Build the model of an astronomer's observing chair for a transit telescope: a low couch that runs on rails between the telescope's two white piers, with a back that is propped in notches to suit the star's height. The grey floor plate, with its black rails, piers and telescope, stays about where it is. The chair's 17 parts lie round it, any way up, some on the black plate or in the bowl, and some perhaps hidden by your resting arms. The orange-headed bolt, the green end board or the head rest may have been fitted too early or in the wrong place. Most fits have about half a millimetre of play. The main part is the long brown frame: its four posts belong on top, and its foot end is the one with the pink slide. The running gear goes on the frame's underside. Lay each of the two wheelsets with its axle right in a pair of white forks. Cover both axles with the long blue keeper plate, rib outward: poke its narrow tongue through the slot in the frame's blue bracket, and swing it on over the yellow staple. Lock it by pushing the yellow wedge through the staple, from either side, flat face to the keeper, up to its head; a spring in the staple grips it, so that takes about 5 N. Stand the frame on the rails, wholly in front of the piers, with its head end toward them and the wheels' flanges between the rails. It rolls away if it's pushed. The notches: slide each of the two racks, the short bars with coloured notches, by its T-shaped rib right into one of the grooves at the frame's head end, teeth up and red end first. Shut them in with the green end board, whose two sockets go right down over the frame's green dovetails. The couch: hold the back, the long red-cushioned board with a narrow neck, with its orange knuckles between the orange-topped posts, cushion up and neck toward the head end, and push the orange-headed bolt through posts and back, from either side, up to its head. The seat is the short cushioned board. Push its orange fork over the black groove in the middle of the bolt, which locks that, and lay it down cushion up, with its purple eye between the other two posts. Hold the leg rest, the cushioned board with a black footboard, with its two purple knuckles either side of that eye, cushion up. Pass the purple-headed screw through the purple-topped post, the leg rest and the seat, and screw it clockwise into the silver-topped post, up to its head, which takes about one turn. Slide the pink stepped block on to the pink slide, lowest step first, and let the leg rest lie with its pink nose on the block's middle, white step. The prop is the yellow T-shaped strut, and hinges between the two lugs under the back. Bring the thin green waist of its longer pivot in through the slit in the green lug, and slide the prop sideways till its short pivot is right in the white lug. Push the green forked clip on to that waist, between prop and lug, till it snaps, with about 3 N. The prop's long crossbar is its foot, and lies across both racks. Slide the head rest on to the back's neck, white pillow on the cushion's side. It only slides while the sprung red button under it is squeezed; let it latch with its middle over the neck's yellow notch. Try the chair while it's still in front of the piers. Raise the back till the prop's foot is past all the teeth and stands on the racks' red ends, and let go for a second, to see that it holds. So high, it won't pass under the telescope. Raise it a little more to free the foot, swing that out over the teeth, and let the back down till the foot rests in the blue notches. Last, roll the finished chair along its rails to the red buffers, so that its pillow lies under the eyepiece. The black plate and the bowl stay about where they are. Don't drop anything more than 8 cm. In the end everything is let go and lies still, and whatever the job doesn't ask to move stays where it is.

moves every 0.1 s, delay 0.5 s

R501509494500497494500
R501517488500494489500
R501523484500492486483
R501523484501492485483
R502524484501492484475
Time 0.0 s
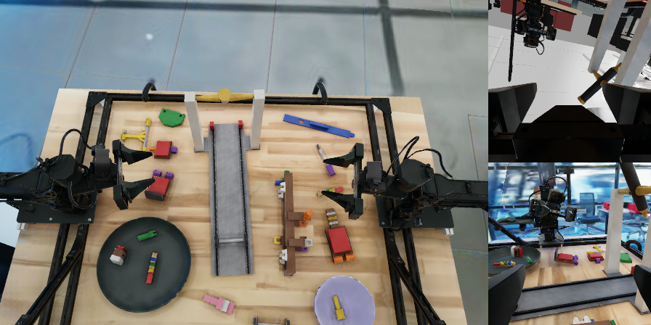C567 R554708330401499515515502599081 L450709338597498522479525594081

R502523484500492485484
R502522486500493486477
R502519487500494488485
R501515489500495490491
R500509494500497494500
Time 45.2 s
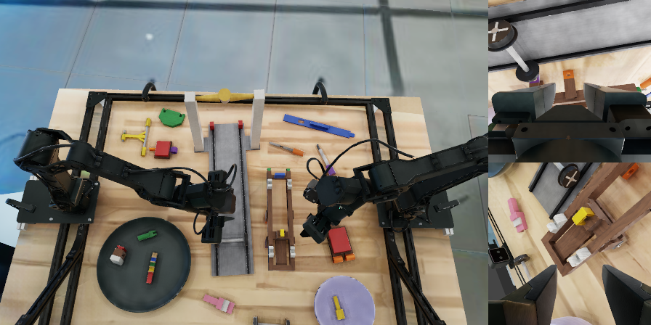C567 R543724298446579469553560560033 L498739317563578504508489599034

R495504488502497500500 L487497501503501502500
R495505487502497500500 L485496501504501503500
R496505487503497499500 L486496500503501502500
R496503490502497500500 L489497500502501502500
R496504490502497500500 L488498501502501502500
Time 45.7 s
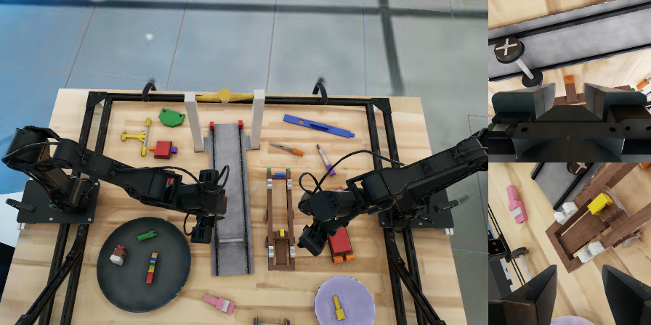C567 R541726292449580469550557565033 L492737318560580506511485598034

R496505489502497500500 L487497501503501502500
R496505486502496499500 L486497501504501503500
R495504487502497499500 L486496501503501503500
R496503490502497500500 L489497501502500502500
R496504491502497500495 L489497500503500502500
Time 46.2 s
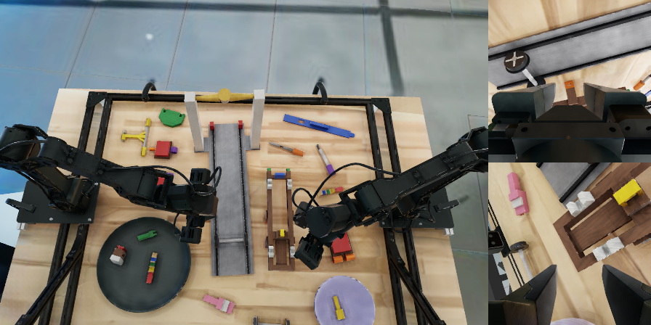C567 R539729286451582469547554570033 L485735318557582508513481597034

R496504488502497500495 L487497500503501502500
R496504486502496500500 L485497500503501502500
R495504487502497500500 L486496501503501502500
R495503491502498500500 L489497501503501502500
R496504490502497499500 L489497500502501502500
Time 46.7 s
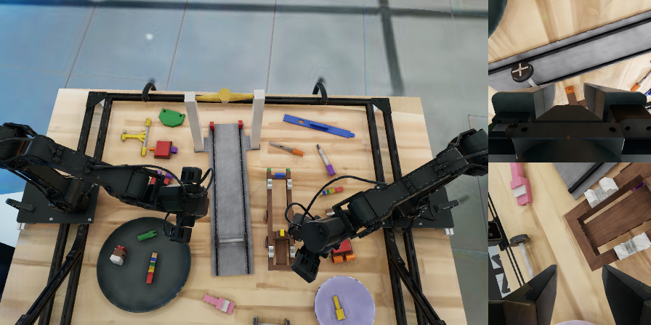C567 R537731281454583469543551574032 L479733318554583512516476596034

R496504488502496499500 L488496501502501502500
R495505487502496500500 L486497501503501503500
R495505486502496500500 L485496500503501503500
R496503490 L488497500503501502500
R496503490502498500500 L489498501503501502500
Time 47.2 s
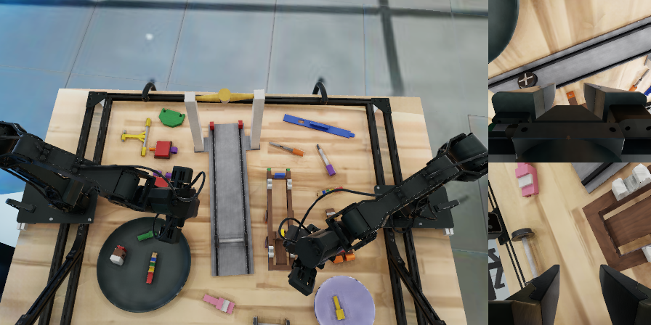C567 R535733275456585470540548578029 L473732319551585515519473594034

R496505489503497499500 L488497501503501502500
R496504486503496499500 L486496501503501503500
R496505487503496500500 L485497501503500503500
R496503490502497500500 L489497501502500502500
R496503490502496500500 L489496500502501502500
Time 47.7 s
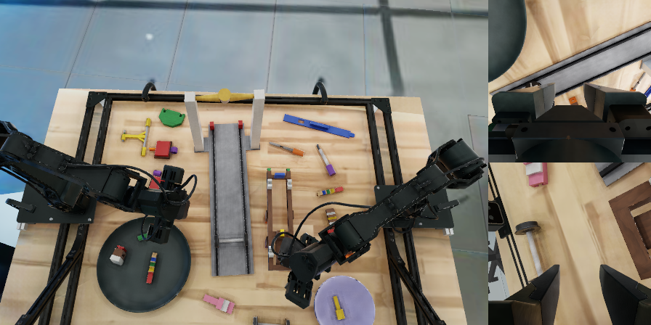C567 R533736269458586470536546582029 L466730319548586518522469592034

R496505489502496499500 L487497501503501502500
R495505487502496500500 L486496501503501502500
R496506487503496499500 L485497500503501503500
R497503490502496500500 L489497500502501502500
R497504491502496500500 L490497501502501502500
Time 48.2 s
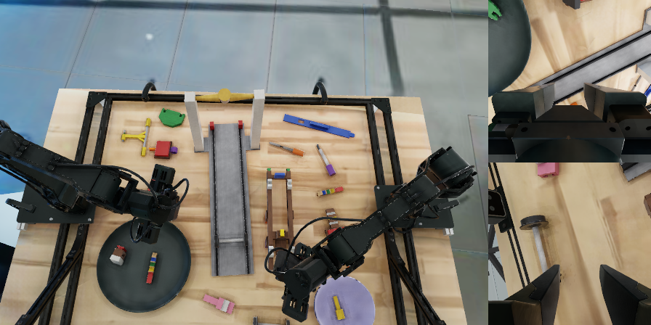C567 R530738263461588471531542585029 L460728319545587521525466591034

R496504490502496500500 L489496501503500502500
R496504490503496499500 L488496501503500502500
R497504491502497499500 L490497501502501501500
R497504492502497500500 L492497501502501501500
R497503492502497500500 L492498500
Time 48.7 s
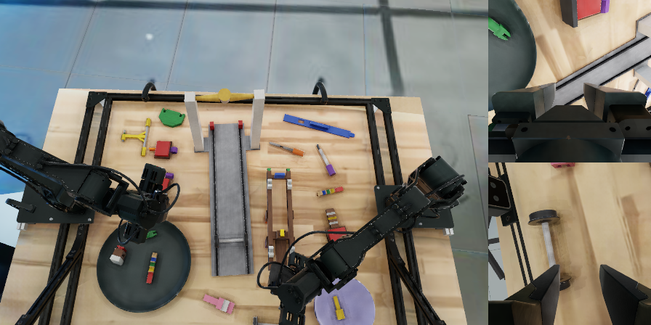C567 R529741258464589472525538589029 L453726320542588523528463588034

R498502495 L494498500501500501500
R498502496502498500500 L495499500
R498504496502497500500 L495498501501500501500
R498504496502496499500 L494499501
R498503496502497499500 L495498501502500501500
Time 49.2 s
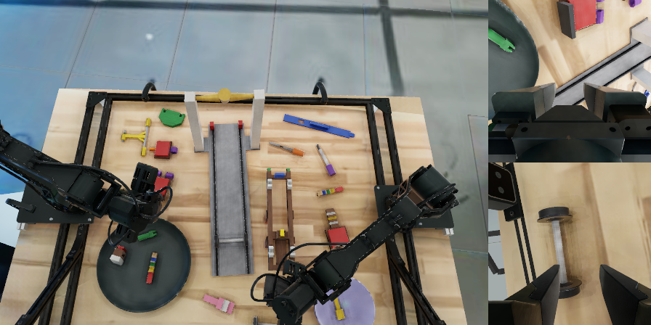C567 R527743253467590473520535592029 L448725320540588527531460586034

R499503497502497500500 L495499500
R498502496502497500500 L496498500
R498502496502497500500 L496498500501501501500
R499503497 L495498500
R499504497502498499500 L495499500
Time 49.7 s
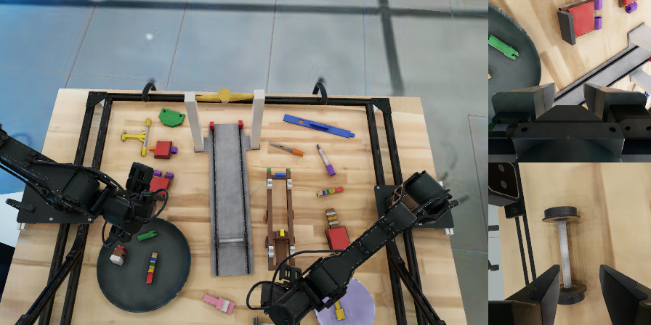C567 R526744251469591474516532593029 L446724320538588528532459585034

R498503496502497499500 L496498500501500501500
R498501496502497500500 L496499501
R499503497502497500500 L495499500
R499503496501497500500 L495499500501500500500
R499501498 L497499501
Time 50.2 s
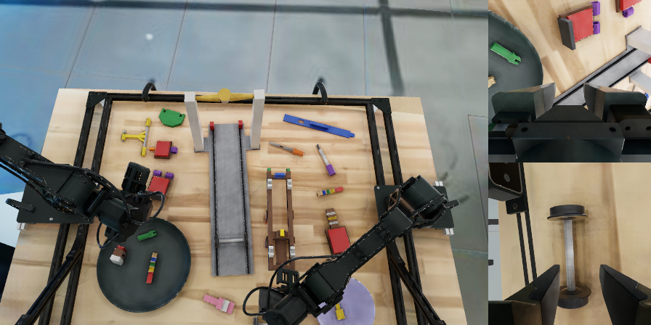C567 R525746249470592476513529595029 L443723320537588529534458584034

hold
hold
hold
hold
R498506497
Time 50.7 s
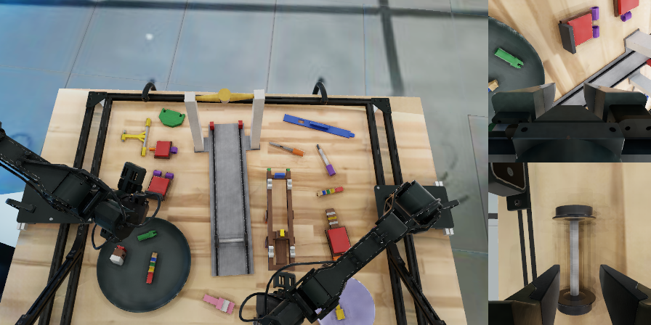C567 R525747248472593477509527596029 L441723320536588530534457583034

R496511496
R495513495
R498508497
R498506497
R498506498
R499506498
R498504498
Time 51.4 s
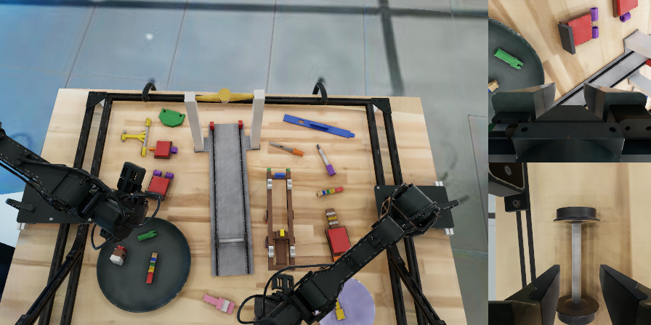C567 R524750247472593477508526596029 L441723320536588530534457584034

R498505498
R498505498
R499505499
R499504499
R500502500500499500471
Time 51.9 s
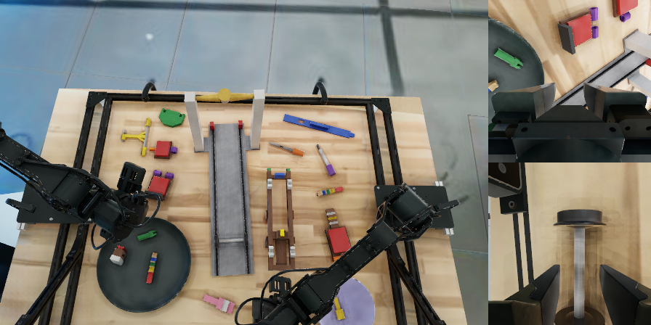C567 R523753246472593477508526596029 L441723320536588530534457584034

R500500499500499500471
R500500499500500500484
R500500500500500500493
R500500500500500500493
R500500500500500500493
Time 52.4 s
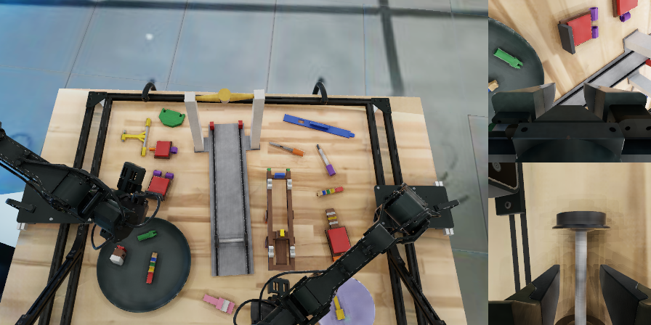C567 R522755245472593477508526596016 L441723320537588530534457584034

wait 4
R500488501
R501476501
R502464513504499500493
R504461525507499500493
R505463537508498500493
R506468542507498500493
R506476541506499500493
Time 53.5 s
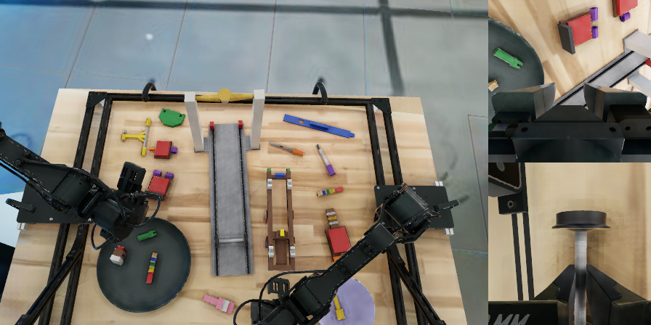C567 R522751245472593477507526596008 L441723320537588530534457584034

R506484538505500500493
R506488534504499499493
R506491535504499499493
R505494535504499500493
R505497532504499500493
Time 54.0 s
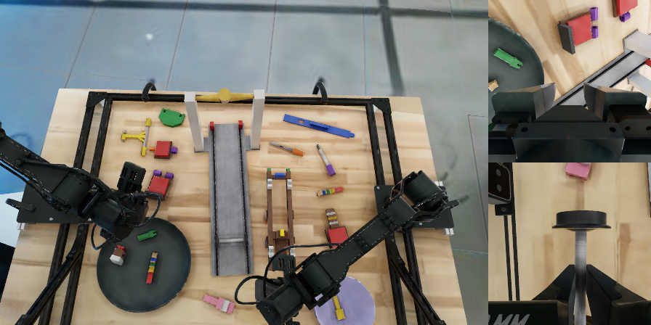C567 R525734262473595486505515599008 L441723320537588530534457584034

R503498522503499500493
R503503516503499500493
R502507515504499500493
R502509514504499499493
R501506512
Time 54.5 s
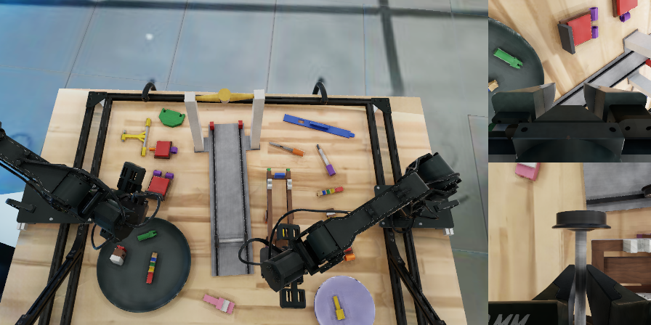C567 R528730279474596492504509600008 L441723320537588530534457584034

R502505509502500500493
R501504508
R501503506502499500493
R501503506
R501502505
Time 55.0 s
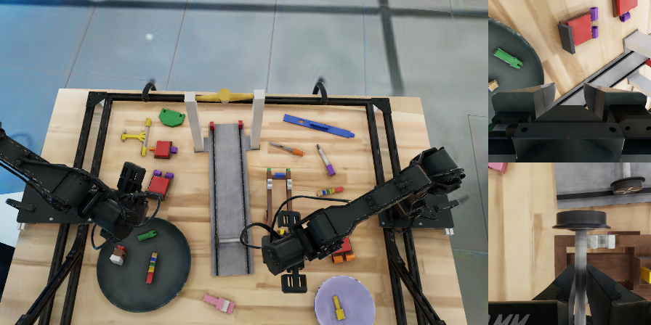C567 R529732285476597497502504600008 L441723320537588530534457584034

R501503505501500500493
R500502505
R500502503
hold
hold
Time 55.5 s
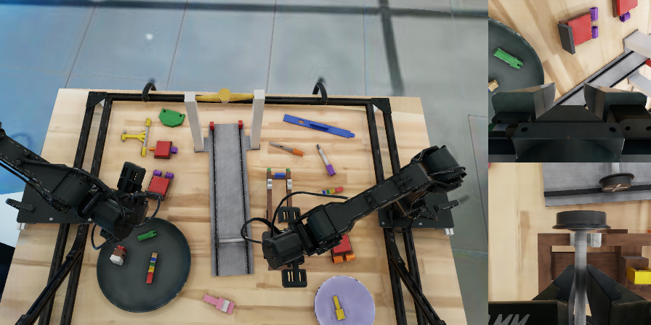C567 R530734288476597499501502600008 L441723320537588530534457584034

hold
hold
hold
hold
hold
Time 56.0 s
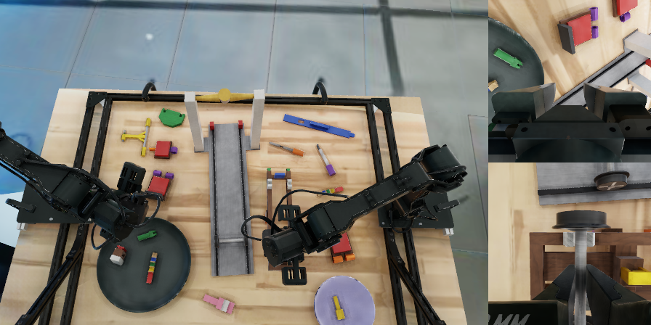C567 R530735290475597499501501600008 L441723320537588530534457584034

hold
R500505500501500500493
R500510501501500501493
R500511500
R500508500
R500506500
R500506500
R500506500
R500504500
R500505500
R500505500
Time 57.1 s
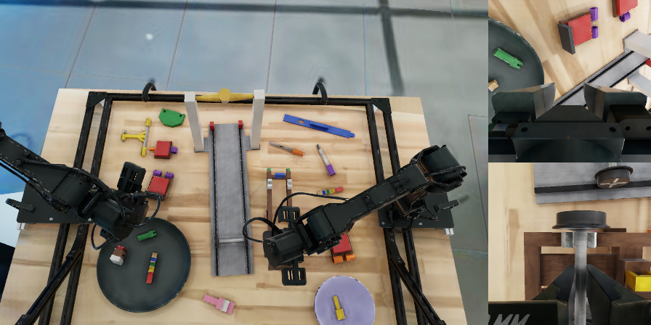C567 R530739290474597500501500600008 L441723320537588530534457584034

R500505500
R499502499
hold
hold
hold
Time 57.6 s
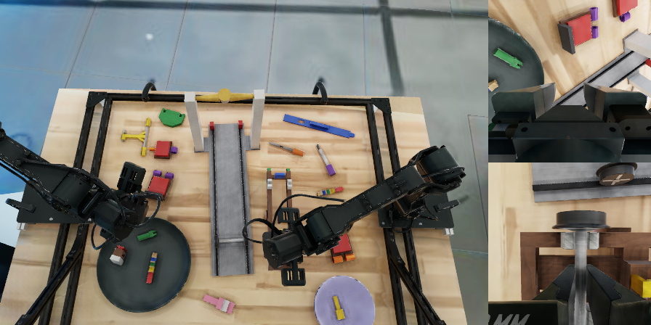C567 R530741290474597500501500600008 L441723320537588530534457584034

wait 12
R500500500500500500514
R500500500500500500513
R500500500500500500511
hold
hold
hold
hold
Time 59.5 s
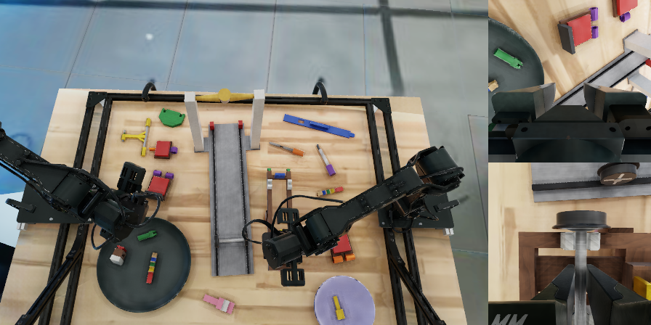C567 R530741290474597500501500600018 L441723320537588530534457584034

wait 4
R504487500
R508474500
R497464503500499501500
R486463507
R474478510500498500500
R468494510
R465502510500498500500
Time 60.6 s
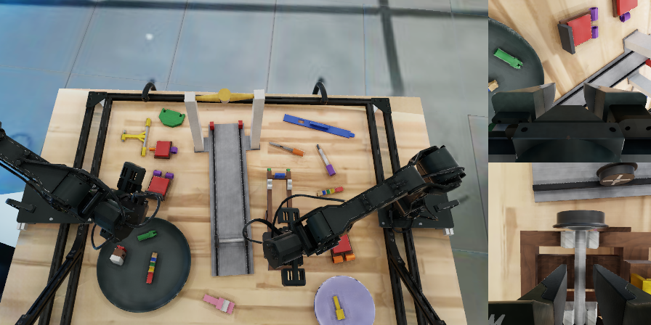C567 R531737290475597500501500600019 L441723320537588530534457584034

R476501507
R477507507500499500506
R473514507500498500506
R470517508
R478512506
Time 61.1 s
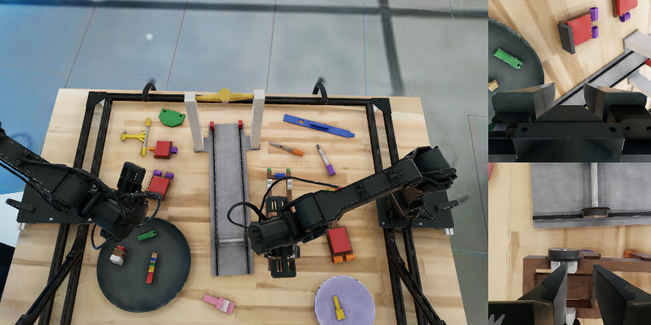C567 R519728294474597500499500600019 L441723320537588530534457584034

R485512504
R488515502500499501500
R489515503
R491512502
R493508501
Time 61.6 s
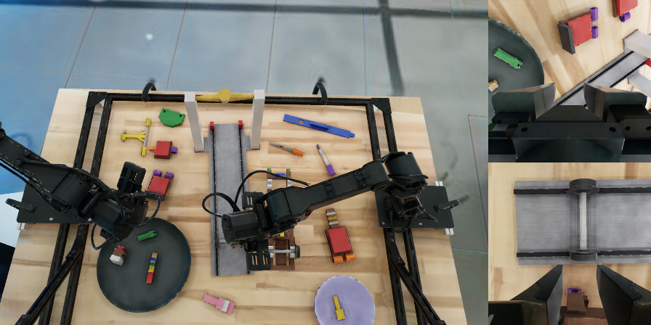C567 R507734298475597499497500600025 L441723320537588530534457584034

R494506500
R495505501
R496505500
R496504500500499500500
R496503501
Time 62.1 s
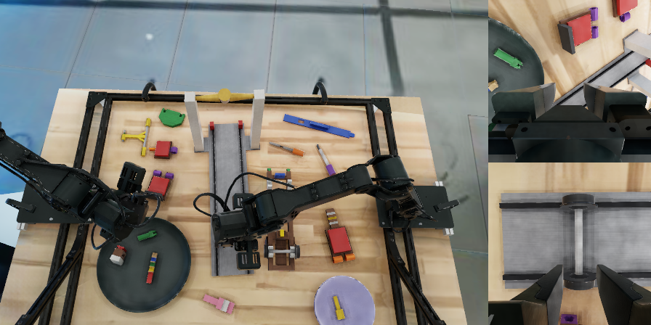C567 R502741299474597499496500600025 L441723320537588530534457584034

R496503501
R497503501
R498501500
hold
hold
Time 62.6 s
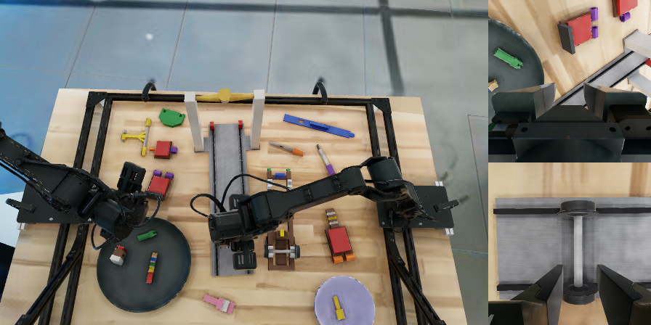C567 R500743300474597499495500600025 L441723320537588530534457584034

hold
R497507499
R496512500
R497514500
R498508501
R498506500
R498506500
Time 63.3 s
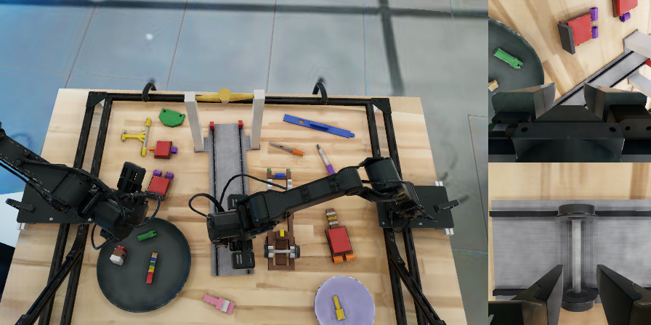C567 R499745300474597499496500600025 L441723320537588530534457584034

R498506500
R499506501
R499506500
R499506500
R499505500
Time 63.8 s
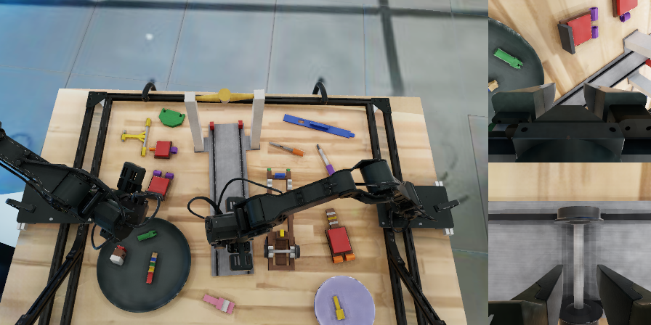C567 R498750300474597499495500600025 L441723320537588530534457584034

R500504500
R500502500500499500475
R500501500500499500475
R501501500500500499487
R501501500500500499493
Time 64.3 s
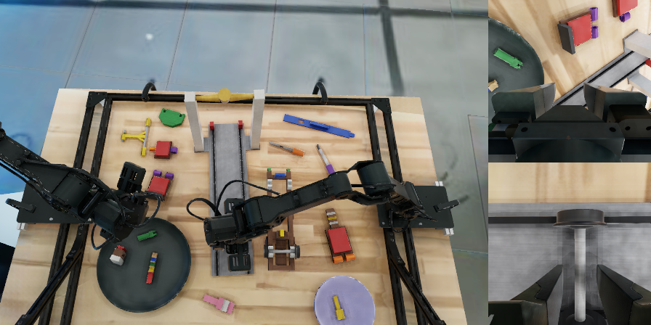C567 R497752300474597499495500600025 L441723320537588530534457584034

R500500501500500500493
R500500501500500500493
hold
hold
hold
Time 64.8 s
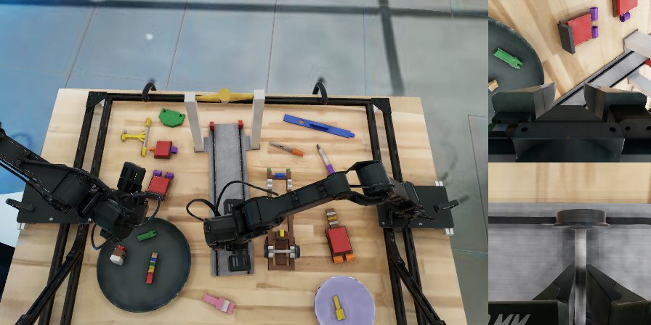C567 R497753300474597499494500600007 L441723320537588530534457584034

hold
R501487500
R502474501502501500493
R511461513509501501493
R522459525514502500493
R525469528513502500493
R523479527509502500493
R522484525508501500493
R515489517505501500493
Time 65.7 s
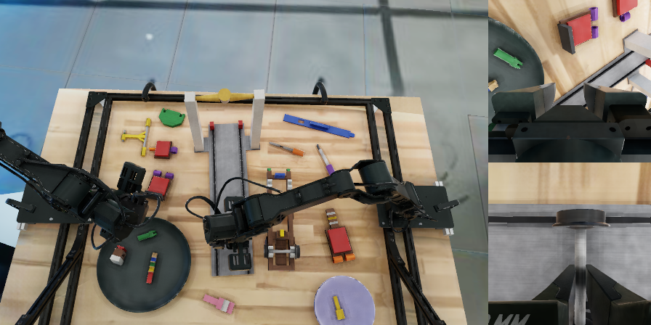C567 R499744301474597503495496600007 L441723320537588530534457584034

R516491518505501500493
R521492523506501500493
R524491528508501500493
R516494519505500500493
R516497519506501500493
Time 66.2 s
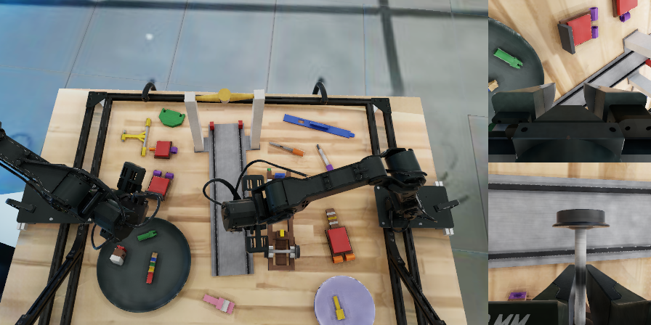C567 R510733314475595520498479598007 L441723320537588530534457584034

R520499524507501500493
R522499526508501500493
R517499520506501500493
R513504514506501500493
R510508512506501500493
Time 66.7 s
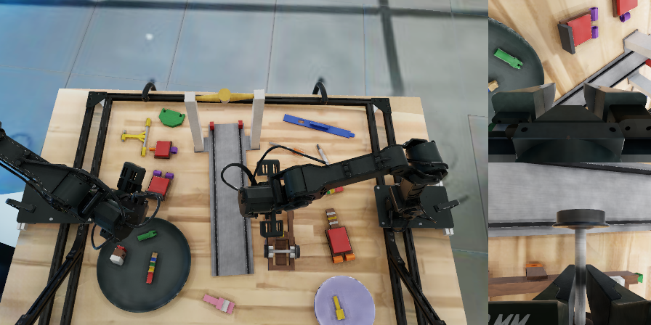C567 R519729323475593529498470595007 L441723320536588530534457584034

R508508510506501501493
R506506508505501501493
R505504506504501500493
R504503505
R503503504502500500493
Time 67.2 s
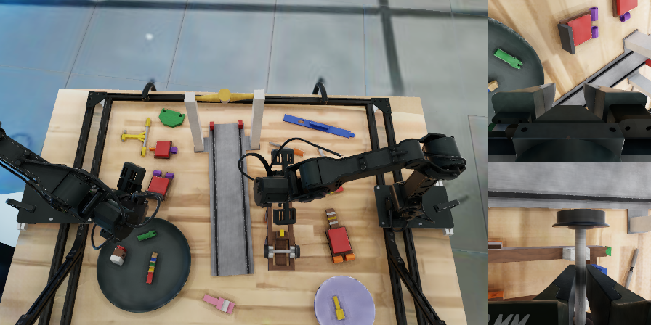C567 R527731333476588540500459591007 L441723320536588530534457584034

R503503504503500500493
R503503503
R503503504502501500493
R503502503502500501493
R501501502
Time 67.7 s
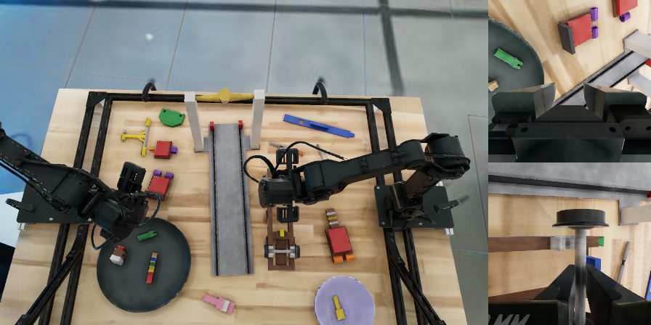C567 R530733336476586545501454589007 L441723320536588530534457584034

hold
hold
hold
hold
hold
